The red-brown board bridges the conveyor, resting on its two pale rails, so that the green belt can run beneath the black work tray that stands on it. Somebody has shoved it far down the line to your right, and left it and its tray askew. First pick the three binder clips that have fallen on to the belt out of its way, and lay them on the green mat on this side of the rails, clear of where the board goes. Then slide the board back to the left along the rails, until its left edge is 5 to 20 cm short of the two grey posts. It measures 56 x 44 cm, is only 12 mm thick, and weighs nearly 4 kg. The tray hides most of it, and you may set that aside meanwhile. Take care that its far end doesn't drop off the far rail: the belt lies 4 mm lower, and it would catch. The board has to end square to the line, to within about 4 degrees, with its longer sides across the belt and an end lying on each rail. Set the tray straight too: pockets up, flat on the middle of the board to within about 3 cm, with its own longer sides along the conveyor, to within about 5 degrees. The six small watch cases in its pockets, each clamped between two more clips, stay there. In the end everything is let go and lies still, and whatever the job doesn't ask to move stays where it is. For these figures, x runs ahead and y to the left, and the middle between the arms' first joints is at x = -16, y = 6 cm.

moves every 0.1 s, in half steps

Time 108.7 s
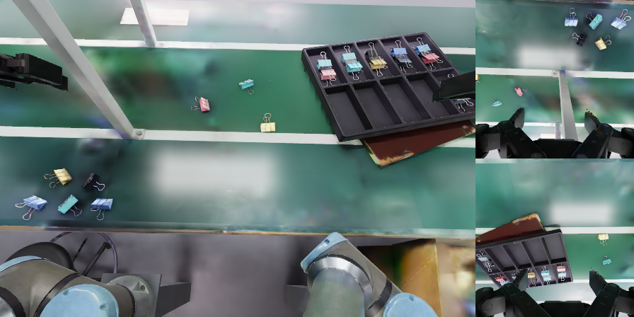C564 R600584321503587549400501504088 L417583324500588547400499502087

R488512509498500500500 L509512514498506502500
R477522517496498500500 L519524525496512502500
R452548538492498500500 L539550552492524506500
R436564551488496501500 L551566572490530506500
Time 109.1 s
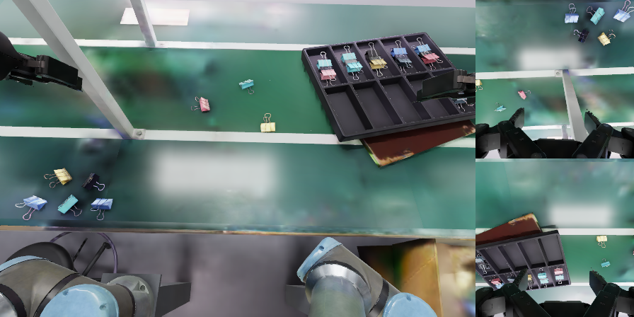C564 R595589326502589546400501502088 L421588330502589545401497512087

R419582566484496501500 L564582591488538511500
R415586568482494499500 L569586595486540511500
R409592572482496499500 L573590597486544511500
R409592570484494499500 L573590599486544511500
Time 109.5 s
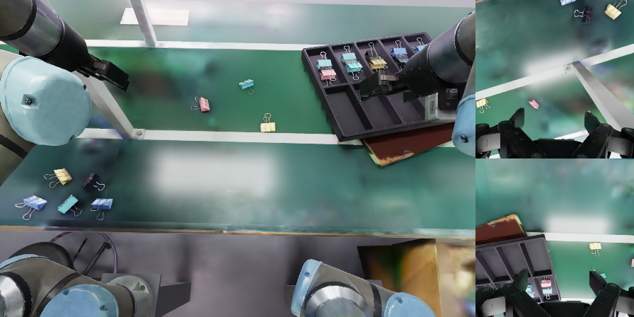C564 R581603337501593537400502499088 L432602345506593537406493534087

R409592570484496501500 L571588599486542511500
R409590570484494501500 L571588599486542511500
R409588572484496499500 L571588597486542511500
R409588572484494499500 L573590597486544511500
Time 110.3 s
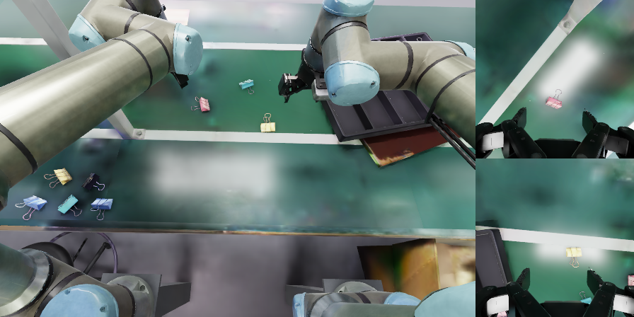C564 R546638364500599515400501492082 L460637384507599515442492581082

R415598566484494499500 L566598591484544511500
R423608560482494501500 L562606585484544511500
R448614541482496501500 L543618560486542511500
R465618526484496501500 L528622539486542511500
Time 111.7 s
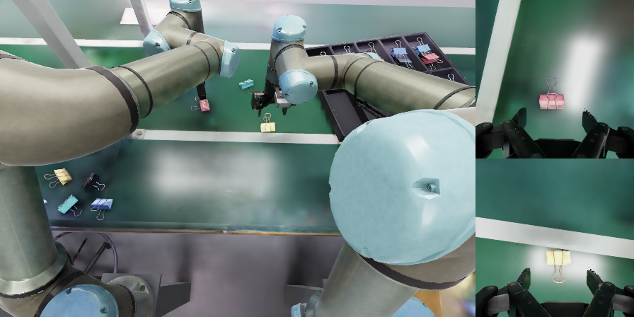C564 R532669375500600500401500488082 L471669399500600500479500598082

R500550498 L504550494500498500500
R500558496500506500500 L504564494498496500500
R500562498 L502566494
R500560498 L500564496
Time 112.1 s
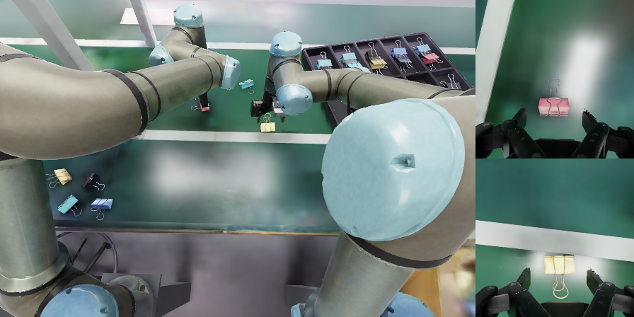C564 R532679374500600500400500490082 L471679398500600500478500597082

R500552500 L500552498
R500544498 L500546498
R500524500500502500460 L500528498500500500460
R500510500500502500460 L500514498500500500460
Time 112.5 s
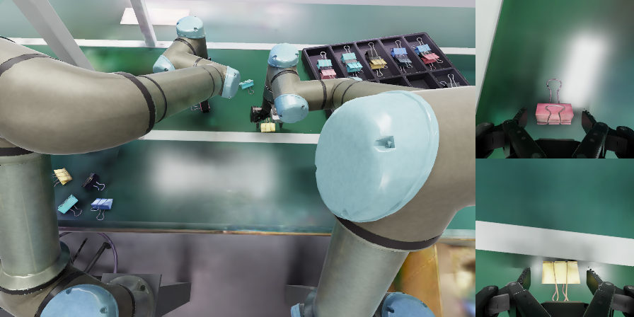C564 R532687374500600500400500491074 L471686398500600500478500597072

R500502500500500500460 L500504498500500500460
R500502500500500500470 L500504498500500500472
R500502500500500500484 L500504498500500500484
R500502500500500500484 L500502498500500500484
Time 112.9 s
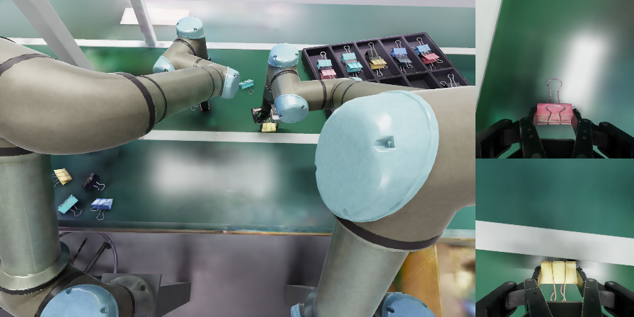C564 R532687374500600500400500491052 L471687398500600500478500597052

R500502500498500500484 L500502498500500500484
hold
hold
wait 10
R500486498 L500482498
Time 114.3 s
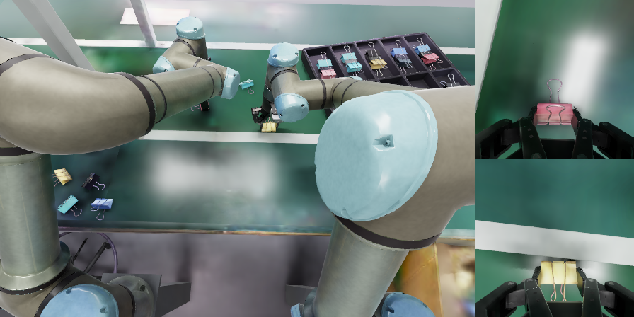C564 R532687374500600500400500491052 L471687398500600500478500597052

R500472498 L500462498
R500436494 L495418482
R500412492 L492388468
R504402458 L480400421
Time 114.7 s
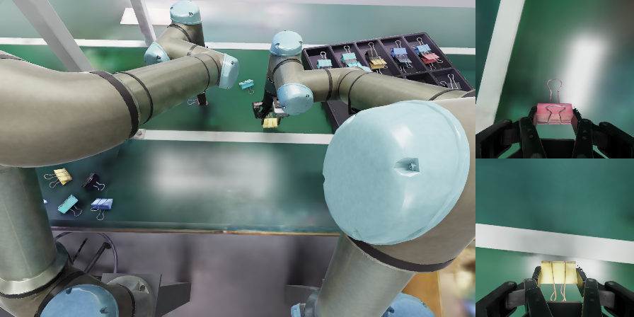C564 R532676372500600499400500491052 L470672394500600500478500597052

R505410428 L471432387
R509442393 L463470358
R508468381 L463486354
R510492371 L461500350
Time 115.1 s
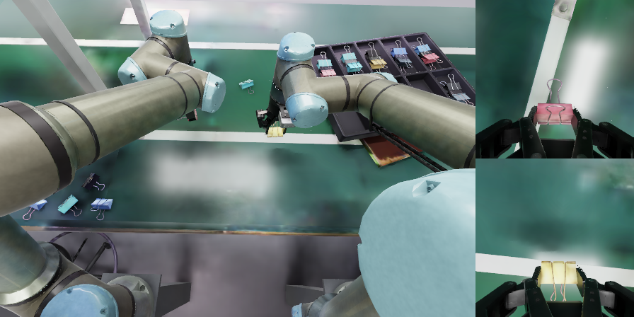C564 R534667356500600499400500491052 L464666372500600500478500597052

R508494373 L461500352
R508498371 L461500352
R510498371 L461500350
R510498371 L461500350
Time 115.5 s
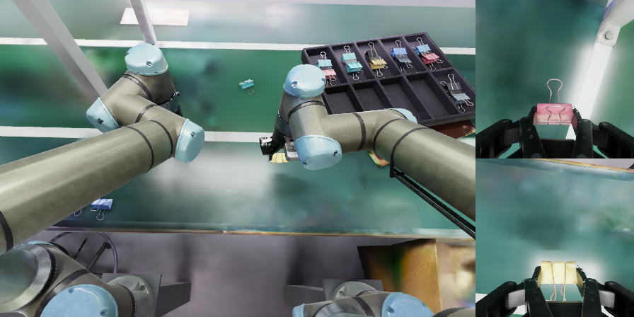C564 R536667329500600499400500491052 L456666341500600500478500597052

R510500373 L461502350
R508500373 L461502352
R510502373 L461502352
R507536400 L463522360
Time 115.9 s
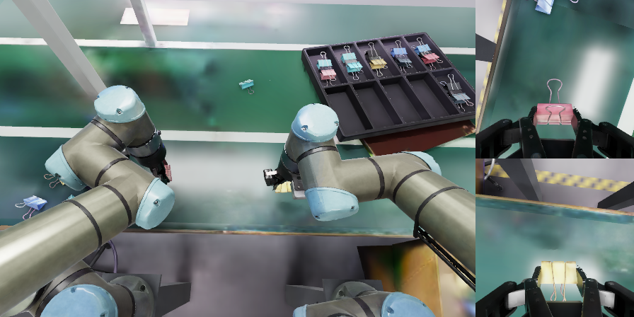C564 R538668306500600499400500491052 L449667313500600500478500597052

R505570428 L466540369
R502586466 L478574421
R501576484 L490592466
R500556500 L500584498
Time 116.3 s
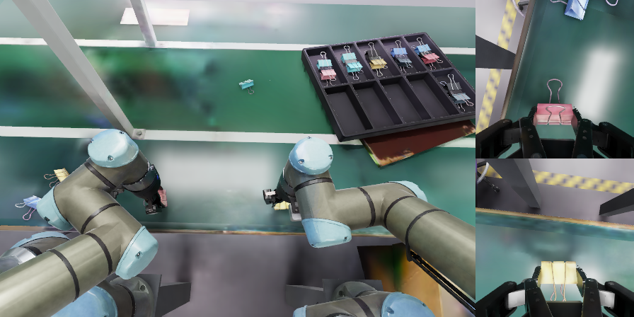C564 R538681299500600500400500491052 L446680301500600501478500597052

R500544500 L498562496
R500522500 L500528498
R500510500 L498514498
hold
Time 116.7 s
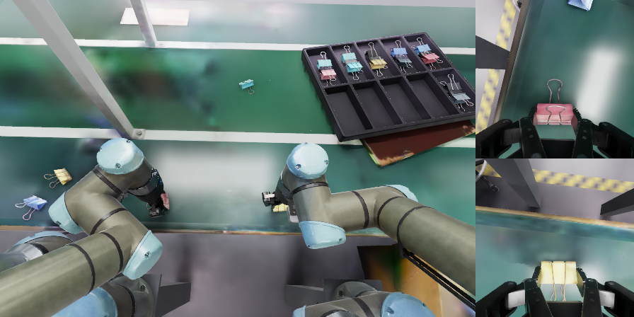C564 R538686299500600499400500491052 L445686300500600500478500597052

hold
R500498500502500500528 L500498500500500500527
R500496500502500500528 L500498500500500500527
R500496500500500500528 L500496500500500500527
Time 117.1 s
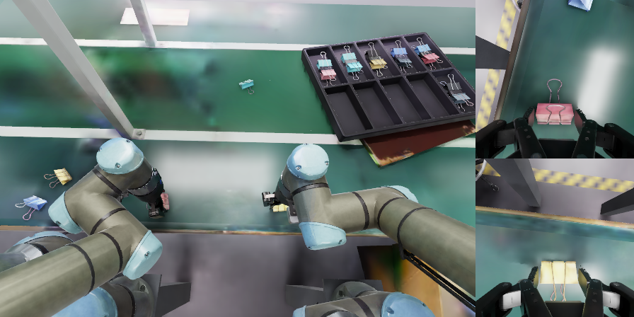C564 R538685299500600500400500491061 L445685300500600500478500597062

R500496500500500498519 L500496500500500500517
R500476502500500500508 L500482500500500500505
R500456500 L500468500
R500410502 L500434500500494500500
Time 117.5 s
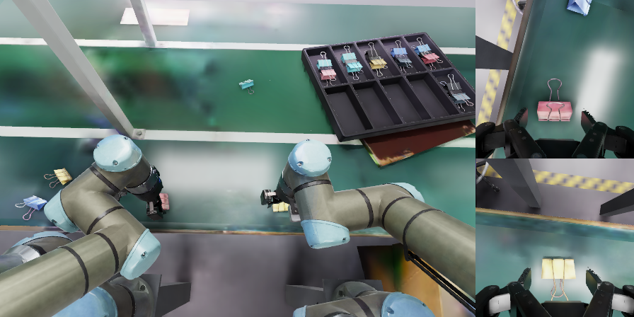C564 R538680299500600499400500491080 L445681300500600500477500597079

R500382502 L500410500500490500500
R521370523502498500495 L504384508500474500500
R544380542500496500495 L509376516500462500500
R580426576500496500493 L529408553500452500500
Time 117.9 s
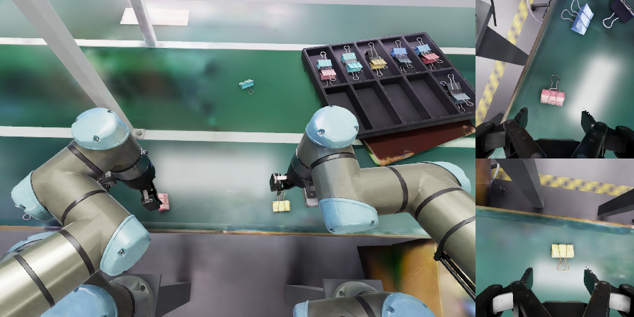C564 R543658304500600500401500489075 L447661302500600500460500592079

R601466595 L546446586500452500500
R613498607500498500495 L559488613500454500500
R613496607 L562496615500456500500
R613496607500496500494 L562506617500458500500
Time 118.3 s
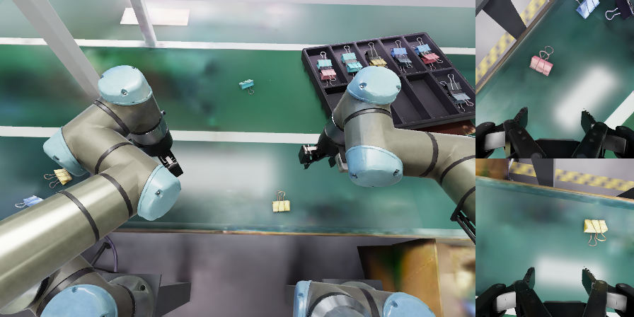C564 R563656323500600500401500488070 L457657322500600500436500577079

R615498609 L562504617500458500500
R613498609500496500495 L562504617500460500500
R613498609 L562502617500460500500
R613496607500498500495 L562504617500458500500
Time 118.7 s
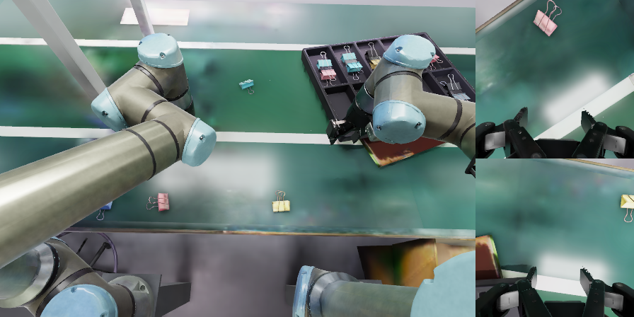C564 R584655343500600500401500486065 L469658344500600500418500557079

R615498607 L560504617500458500500
R613498607500496500494 L560506615498458500500
R613498607 L560504615498460502500
R613498607500496500494 L562504615500458500500
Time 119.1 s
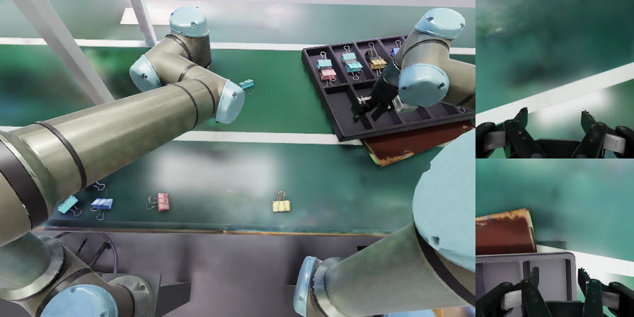C564 R605655363500600500401500484059 L480658365500600500406500534079

R613498605 L562504615500458500500
R613500605500498500495 L560506615500458500500
R613498607 L562506617498458500500
R613498607500496500495 L562506617500458500500
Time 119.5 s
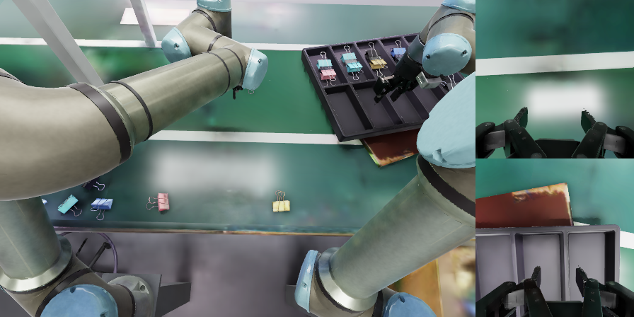C564 R626654383500600500402500483054 L492659387500600500400500507079

R613498607 L560506617500458500500
R613500605500496500495 L559506613500460502500
R613500607 L560506615498460502500
R613500605498496500495 L562506615498458500500
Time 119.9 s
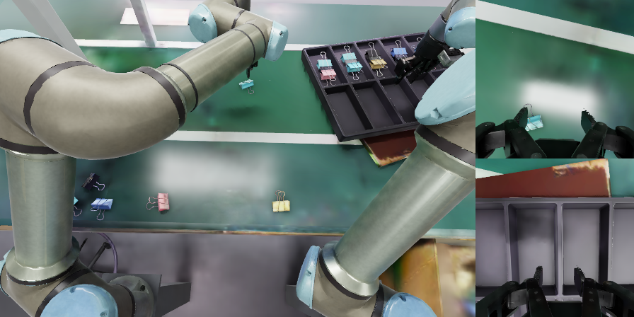C564 R647654403500600500402500481049 L503659409500600500402500481079

R613500607 L562506617500458500500
R605516597498496500494 L551526598500458500500
R596532588 L542546580500460500500
R556550551 L520556541498470500500
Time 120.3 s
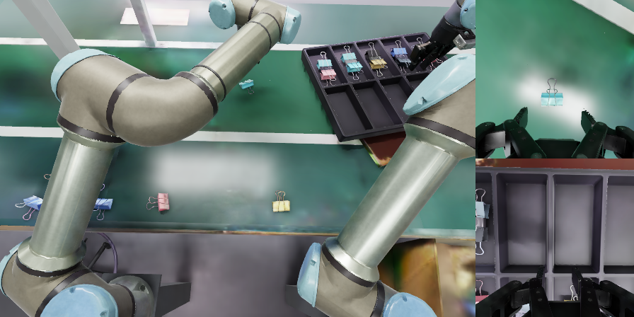C564 R666657420500600500402500479043 L512664426500600500410500456079

R527556523 L509550518498480500500
R502538500 L498530500498490502500
R500518500 L500514500
hold
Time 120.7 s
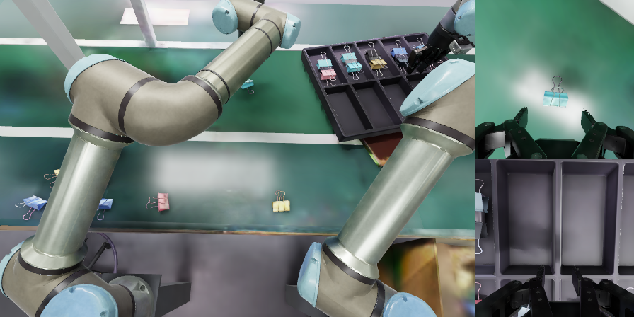C564 R667662422500600500402500479043 L513669427500600500413500450079

hold
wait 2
R502512500 L500516498500504500500
R502524498 L498530496500508500500
R502544498 L498552494500510500500
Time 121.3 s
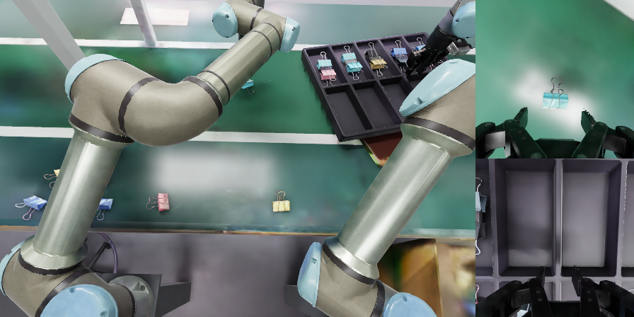C564 R667665422500600499402500479043 L513672427500600500412499453079

R502556496 L496560494500510500500
R502560498 L498564496500506500500
R502554498 L498560498
R502544500 L500550500
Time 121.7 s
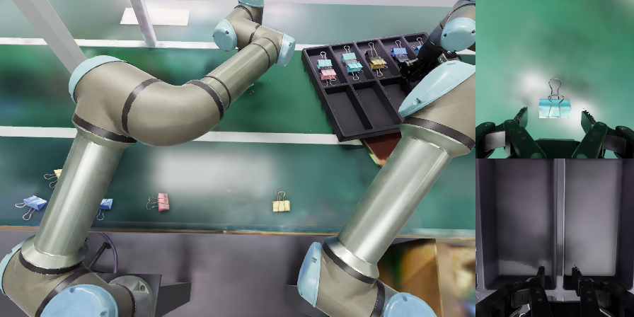C564 R668675421500600499402500479043 L512683426500600500410500456079

R500538500 L500544500
R500522500500500500460 L500526500500500500460
R500510500500500500460 L498514498500500500460
R500500500500500500460 L498502498500500500460
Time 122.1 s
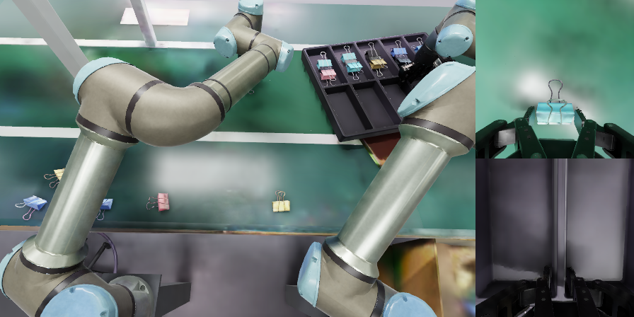C564 R668679421500600500402500479020 L512687426500600500410499456056

R500500500500500500473 L500500500500500500475
R500500500500500500487 L500498500500500500484
R500500500500500500487 L500498500500500500484
R500500500500500500487 L500500500500500500484
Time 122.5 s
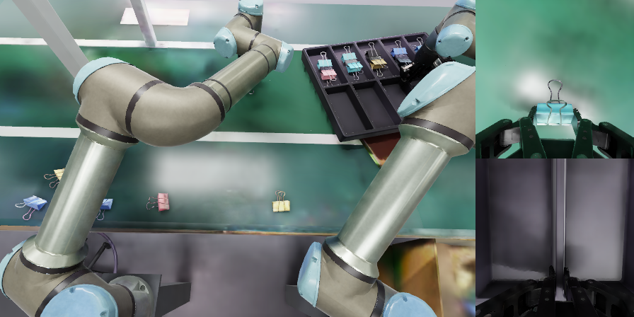C564 R668679421500600500402500479013 L512687426499600500410499456052

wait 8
R498488498 L500488500
R496478498 L500476500
R488476493500512500490 L498450496
R484478493502522500490 L498430496
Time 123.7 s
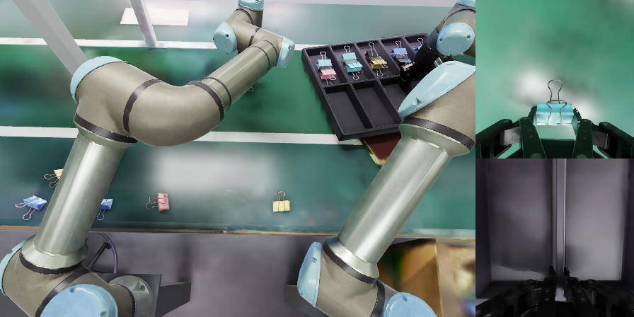C564 R666677420500600499402499483013 L512682426499600500410499456052

R475484489502530500490 L493414474
R471488489502532500490 L488408457
R467488490502532498490 L478428423
R467488490502532498490 L474452407
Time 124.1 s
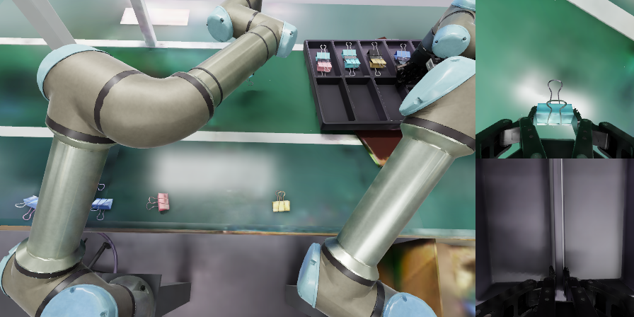C564 R661677417499600499400500503013 L509668417500600500410499456052

R467488490502532498490 L469480393
R467488490502532500490 L469488393
R467488490502532500490 L469498391
R467488490502532500490 L469498391
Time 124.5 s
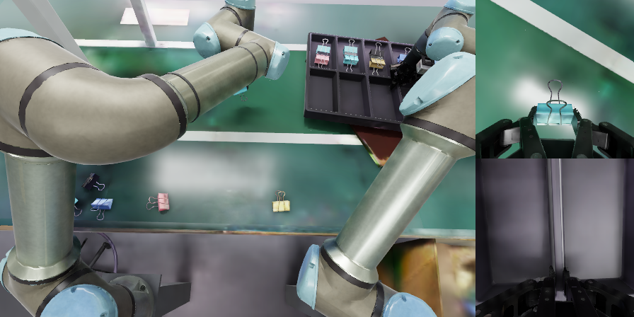C564 R655677415499600499403500523013 L504666397500600500410499456052

R465488490502532498490 L469498391
R464488492502532498490 L469498391
R464488492502532498490 L469498391
R464488494502532500490 L469500391
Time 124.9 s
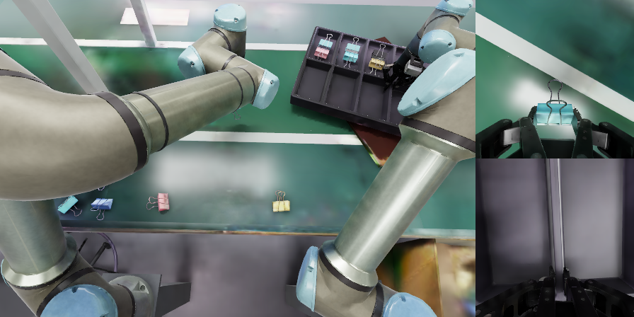C564 R648677413500600499409500542013 L498666377500600500410499456052

R464490494502532500490 L469500391
R462490494502532500490 L469500391
R462490494502532498490 L469498391
R460488494502532498490 L469500391
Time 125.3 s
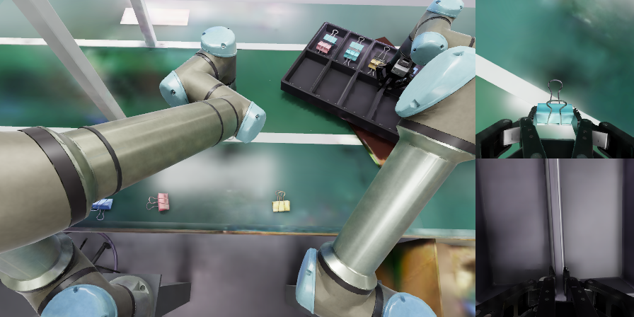C564 R641677411500600499420500560013 L492667357500600500410499456052

R460490496502532498490 L469500391
R460490496502532500490 L469500391
R462490498500532500490 L467500389
R462488498500532500490 L467500391
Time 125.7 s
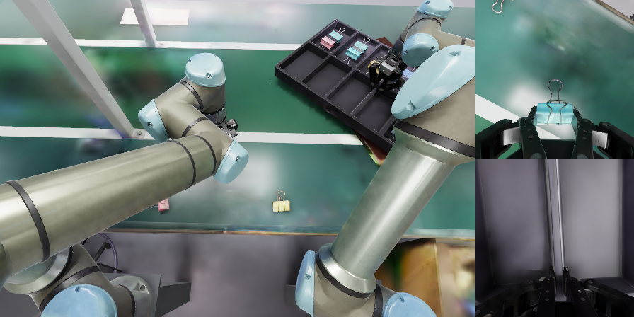C564 R635677410500600499432500573013 L487667339500600500410499456052

R460490498502532500490 L467500391
R458490498502532498490 L469500391
R458490500502532498490 L469500391
R458490502502532498490 L469502391
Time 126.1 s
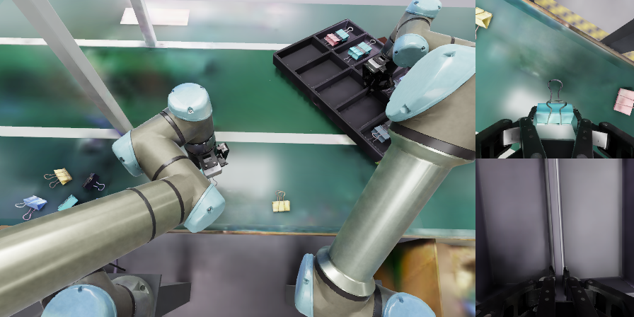C564 R627676409500600499448501586013 L481667319500600500410500456052

R460490502502532500490 L469512393
R460490502502532500490 L469522397
R458490504502532500490 L479552431
R458492502502532500490 L488576465
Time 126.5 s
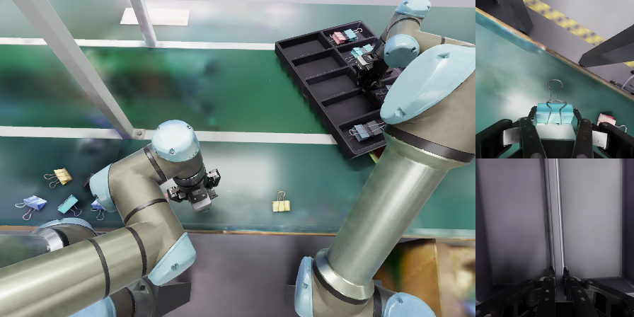C564 R619676409500600499470501595013 L476672301500600500410500456052

R462492506502530500490 L496582490
R468494504500528500490 L496566494
R478502505500518498490 L498546498
R488510503500508498490 L498538498
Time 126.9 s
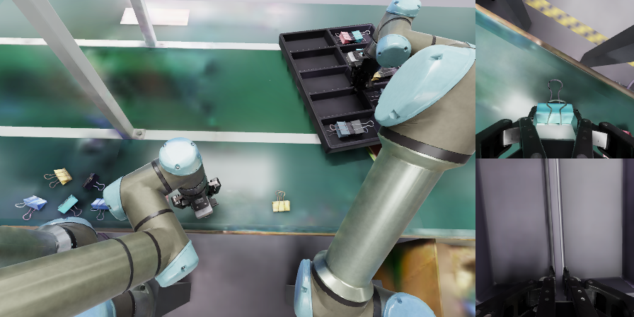C564 R613677409500600499484501599013 L476684300500600500410500456052

R496510502 L498520498
R498504500 L498510498
hold
hold
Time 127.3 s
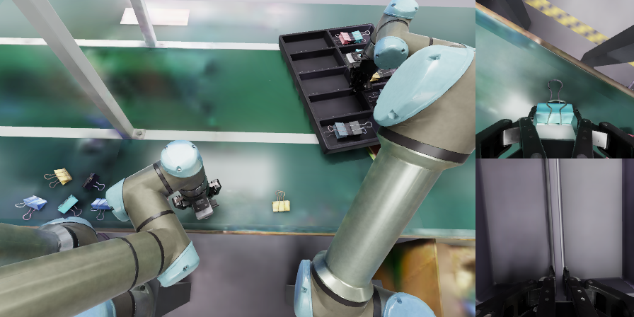C564 R613678410500600499484501599013 L476685300500600500410500456052

R500498502502500500529 L498500500500500500527
R500496502502500500529 L498498500500500500527
R500496502500500500529 L498498500500500500527
R500492500500500500521 L498496498500500500517
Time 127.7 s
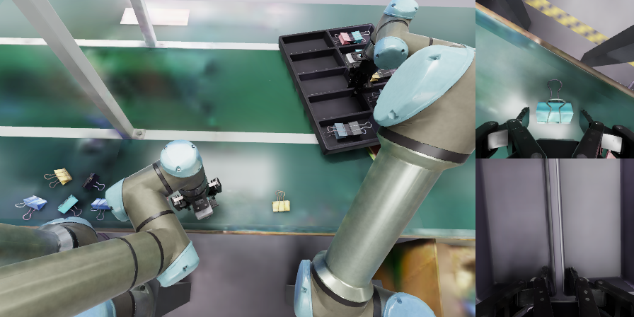C564 R613678410500600500484500599037 L476685300500600500410500456077

R500476500500500500509 L500488500500500500505
R500462498 L500478500
R510424500504518510500 L500458500
R518400497507536518500 L500444500
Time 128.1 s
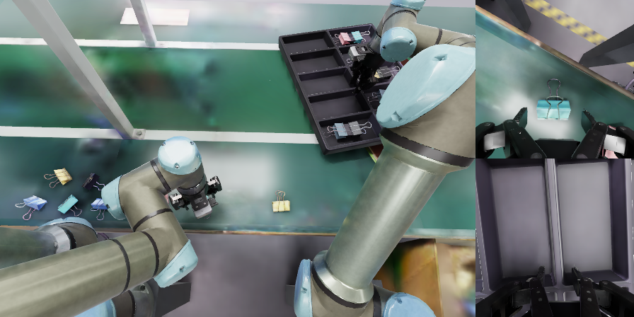C564 R614669409497600501490499600042 L475680300500600500410500456080

R569422487509552524507 L500422502508510500500
R611462477507552524507 L502412502516520499500
R645494469509554524510 L500400506524530501500
R641494469509552524500 L496400510524530501500
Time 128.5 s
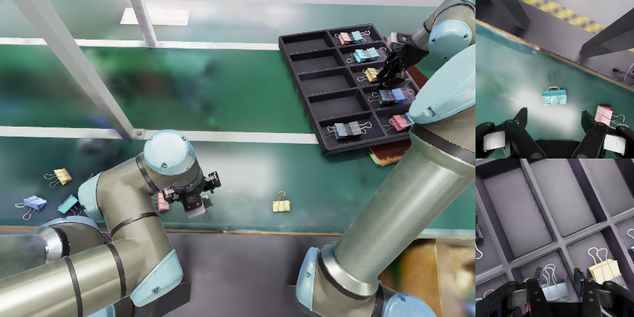C564 R633661405483598509524495597050 L475664300500599510405503468080

R643496469509552524507 L489400523526532501500
R643496471509550524500 L481404531526532501500
R643498471507552524507 L476408543526534501500
R643500469507552526500 L472412547524532501500
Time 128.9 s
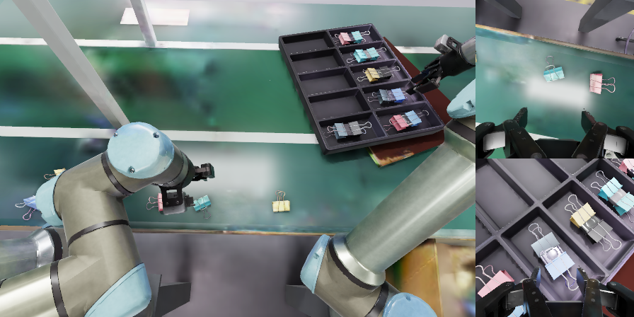C564 R659660400474594522555496583057 L472647307503596526401506489080

R643500469507552526506 L468414552524532501500
R645502469509552524500 L468416552526532501500
R643502471509552524506 L468416552526532501500
R645504471509552524500 L468414552526532501500
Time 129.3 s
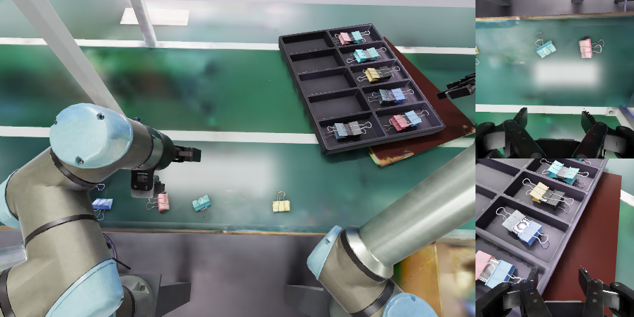C564 R686660394469588536580503561063 L466632316510591540401506511080

R639524485509556528508 L468414550524530501500
R634546500509560530505 L470416549524530501500
R607576523509560530508 L474428541520526501500
R580590536507554526500 L478440535518522501500
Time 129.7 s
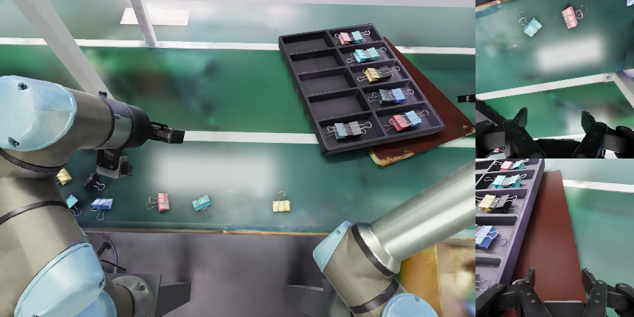C564 R708668396471580553595516528071 L461617324517585550404502529080

R544582538505538518500 L485458525512516501500
R527560529505526512500 L491468518510512500500
R511530514502512506500 L496484508504506500500
R502516506 L498492504
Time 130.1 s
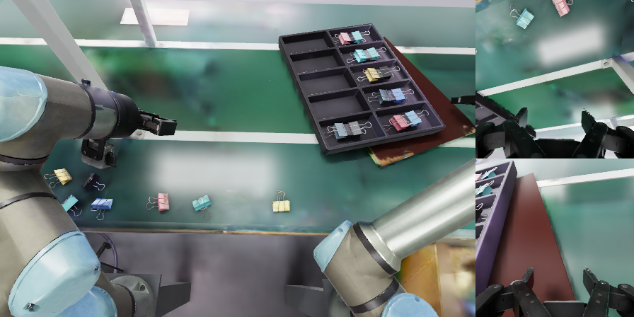C564 R713678400474577559597522514073 L459612327520582553407500536080

R500506500
R500504500
R500504500
R500504498
R500504498
hold
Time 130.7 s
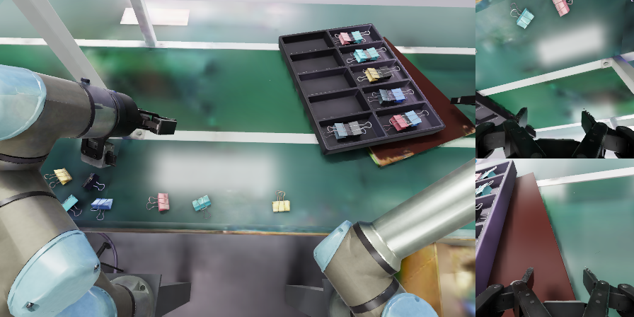C564 R713678400474577559597522514073 L459612327520582553407500536080

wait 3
R492514494
R485528489500502500500
R488534491
R496528496
